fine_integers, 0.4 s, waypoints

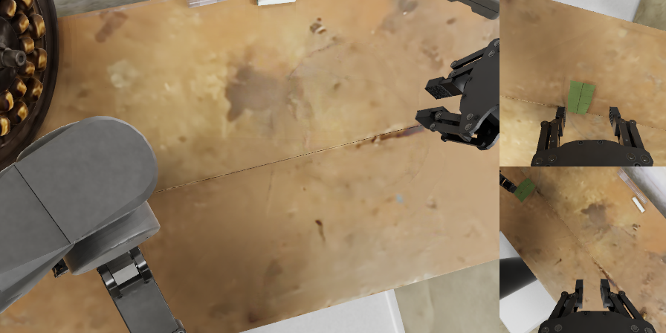R 285 -164 184, 16 40 -90, 78 -61 -14, 22. L 244 126 65, -5 -5 -100, -23 97 -3, 55. Camera 194 156 867, 11 -22 -97, -25 -95 18
28511,-16362,18429,-25376,-11859,-4563,2224,24427,12556,6474,3589,-30608,629,5490

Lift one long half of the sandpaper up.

28596,-15135,18245,-25228,-12137,-3997,2226,24409,12506,5636,673,-31417,12,5438
